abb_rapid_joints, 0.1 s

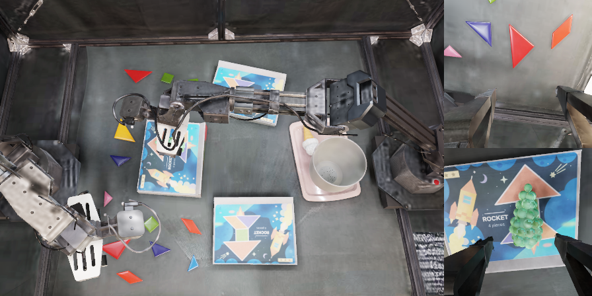R joints -7 49 -47 0 76 4, 77 131 86, 1 18 -98, 98 -19 -3, 61. L joints -40 -12 36 0 67 -53, -171 276 134, 1 2 -100, -98 -21 -1, 62. Camera -279 25 918, 37 -1 -93, -3 -100 0
T_ROB_R: MoveAbsJ [-7.0,48.6,-46.8,0.0,76.4,3.6], vmax, fine, tool0;
T_ROB_R: g_MoveTo 61.1;
T_ROB_L: MoveAbsJ [-40.1,-12.5,35.9,0.2,67.2,-53.3], vmax, fine, tool0;
T_ROB_L: g_MoveTo 61.8;

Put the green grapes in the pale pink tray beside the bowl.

T_ROB_R: MoveAbsJ [-7.5,48.7,-44.1,0.6,73.1,4.9], vmax, fine, tool0;
T_ROB_R: g_MoveTo 61.8;
